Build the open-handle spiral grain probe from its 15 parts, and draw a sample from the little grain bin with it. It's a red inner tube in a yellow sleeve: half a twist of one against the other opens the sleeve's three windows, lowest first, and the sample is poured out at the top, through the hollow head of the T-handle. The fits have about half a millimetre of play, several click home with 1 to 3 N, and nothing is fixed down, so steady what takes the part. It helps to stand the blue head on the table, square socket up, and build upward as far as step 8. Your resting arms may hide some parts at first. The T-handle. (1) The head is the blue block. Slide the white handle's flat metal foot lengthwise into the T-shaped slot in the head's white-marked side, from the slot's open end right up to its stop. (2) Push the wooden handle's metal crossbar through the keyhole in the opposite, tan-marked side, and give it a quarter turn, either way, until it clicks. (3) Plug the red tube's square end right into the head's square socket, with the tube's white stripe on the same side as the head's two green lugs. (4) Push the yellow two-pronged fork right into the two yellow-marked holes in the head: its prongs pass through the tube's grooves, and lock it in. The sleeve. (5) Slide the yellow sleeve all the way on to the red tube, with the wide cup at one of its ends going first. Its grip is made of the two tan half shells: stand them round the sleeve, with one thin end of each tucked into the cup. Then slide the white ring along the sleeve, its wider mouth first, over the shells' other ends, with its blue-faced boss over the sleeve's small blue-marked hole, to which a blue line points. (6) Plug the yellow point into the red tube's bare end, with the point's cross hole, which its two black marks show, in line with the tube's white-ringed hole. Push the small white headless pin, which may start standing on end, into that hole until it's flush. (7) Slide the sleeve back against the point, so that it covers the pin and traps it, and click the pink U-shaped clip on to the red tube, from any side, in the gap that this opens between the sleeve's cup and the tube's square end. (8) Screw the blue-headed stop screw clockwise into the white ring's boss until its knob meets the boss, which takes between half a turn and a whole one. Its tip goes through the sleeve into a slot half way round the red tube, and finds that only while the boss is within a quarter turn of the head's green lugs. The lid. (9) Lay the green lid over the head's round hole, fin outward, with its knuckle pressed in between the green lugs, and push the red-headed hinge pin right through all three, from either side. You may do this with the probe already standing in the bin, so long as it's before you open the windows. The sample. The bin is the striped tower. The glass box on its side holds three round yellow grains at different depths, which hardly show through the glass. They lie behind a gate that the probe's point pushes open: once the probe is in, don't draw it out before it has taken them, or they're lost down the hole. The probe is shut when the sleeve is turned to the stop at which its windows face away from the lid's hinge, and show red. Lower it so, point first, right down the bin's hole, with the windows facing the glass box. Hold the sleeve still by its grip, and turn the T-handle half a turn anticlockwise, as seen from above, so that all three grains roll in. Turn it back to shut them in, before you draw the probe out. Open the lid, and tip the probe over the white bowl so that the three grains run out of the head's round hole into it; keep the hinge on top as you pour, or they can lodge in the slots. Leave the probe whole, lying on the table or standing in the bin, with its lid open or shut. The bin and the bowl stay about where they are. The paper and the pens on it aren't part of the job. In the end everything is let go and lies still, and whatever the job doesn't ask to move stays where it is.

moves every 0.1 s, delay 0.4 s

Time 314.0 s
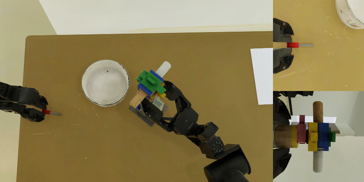C576 R515743313425474561563499578047e592717216 L430788306541591493484500401013e407699233

L517473496491487490490
L518473495491488490490
L519474495490488490490
L520475494490488490490e493495496
L521476493489489490490e492493497
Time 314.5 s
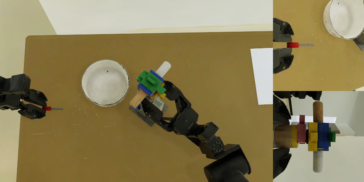C576 R515743313425474561563499578047e592717216 L435773305553584490499489401013e402698228

L520477492488490491490
L522477493488490491490
L522478493488490491490
L524479493488491490490
L525479493487492490490e498497503
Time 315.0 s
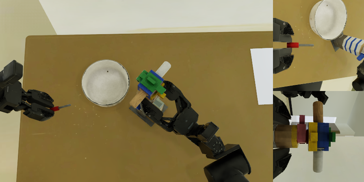C576 R515743313425474561563499578047e592717216 L445759301569571488517467407013e400697225

L525479494487492491490e498496504
L523480494487492492490
L525480495486493491490
L526481496486493490490
L526481497486494490490
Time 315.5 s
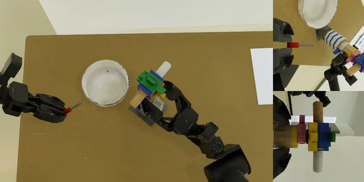C576 R515743313425474561563499578047e592717216 L457748296582555485525443422013e401697226

L525482498485494491490e508502510
L526483499485495491490e508502512
L525483500485496491490
L527484501484496491490
L526484503484496491490
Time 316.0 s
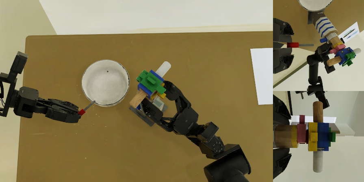C576 R515743313425474561563499578047e592717216 L470739293591537484523420444013e405699229

L526484505485497491490
L525485506485497491490
L523486508485498491490
L518489509487499493490
L515492507491500495490
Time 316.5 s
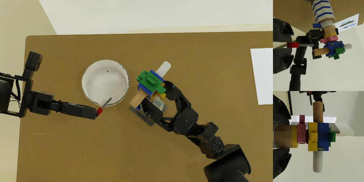C576 R515743313425474561563499578047e592717216 L483731292597518483513405473013e412701235

L512494507494500497490
L510497507496500498490
L509497507497500498490
L508498505497500499490
L507498505498500499490e499490509
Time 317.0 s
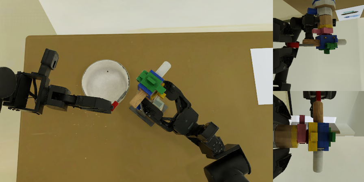C576 R515743313425474561563499578047e592717216 L493725295598502483501400495013e415698243

L505499506e498489510
L503501506
L504500505
L504499504
L502500502e499495504
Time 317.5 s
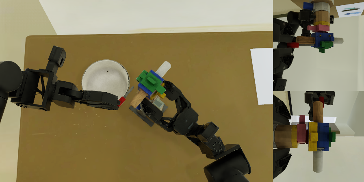C576 R515743313425474561563499578047e592717216 L497723297599498483498400500013e417696248

Le498496503
hold
hold
hold
L501501503
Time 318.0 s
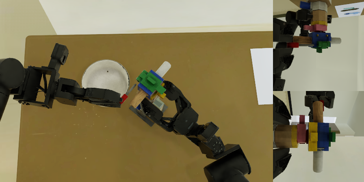C576 R515743313425474561563499578047e592717216 L499723299598498483498400500013e417693250

L503501504
L504500504
L504500504499499500490
L502500503e495492504
L501498502e493490505
L499502500
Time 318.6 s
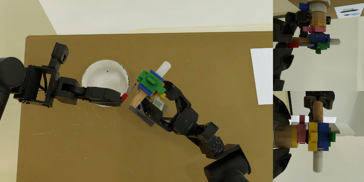C576 R515743313425474561563499578047e592717216 L499724300599499483499400500013e417693251

hold
hold
hold
L501500501
L501500501501501500490
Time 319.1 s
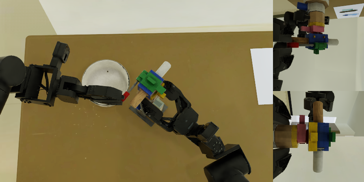C576 R515743313425474561563499578047e592717216 L500724301599499484499400501013e417690252

L502500503
L503499504
L504500505e500493506
L504500506e501491507
L503501505
L504500505
L505500505
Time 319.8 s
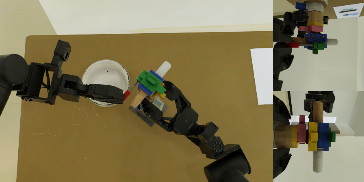C576 R515743313425474561563499578047e592717216 L501724302599499483499400500013e418689254

L504500505
L505500505
L505500506
R498500498 L505500506e503492507
R497500497 L505500507e503492507
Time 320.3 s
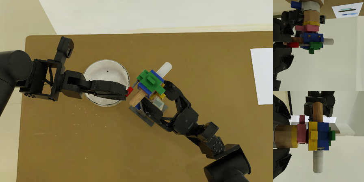C576 R515743313425474561563499577047e592717216 L503724304599499483499400501013e420687257

R496500496 L500500500500500500490
R496500495 L500500500
R496500495
R496500496
R496500496
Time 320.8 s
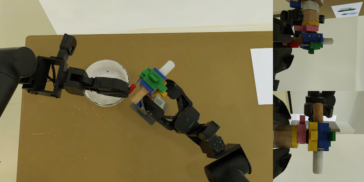C576 R516743315426474562564499576047e592717216 L504723306598499483499400501013e422685259

R496500496
R496500496 L500500502500502501490
R496500496 L499499502500505501490
R496500496 L498499502500506502490
R497500496 L498499502500505502490
R498500497 L499499502
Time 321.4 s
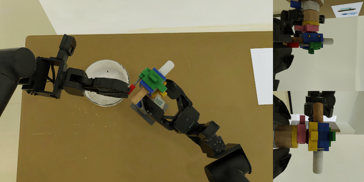C576 R516743315426475562564499577047e592717216 L504723306598498482499400502013e422684260

R498500497
R498500497
R498500498
R498500498
R498500497
